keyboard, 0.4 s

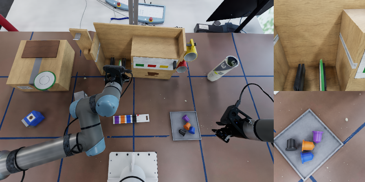R 412 658 50, -14 98 11, 64 0 77, 43. L -89 645 345, 4 62 79, 100 2 -6, 5. Camera 811, 2 94 34, 100 -2 0

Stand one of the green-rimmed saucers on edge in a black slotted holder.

R> x1 L> d2 f7 w44 x5
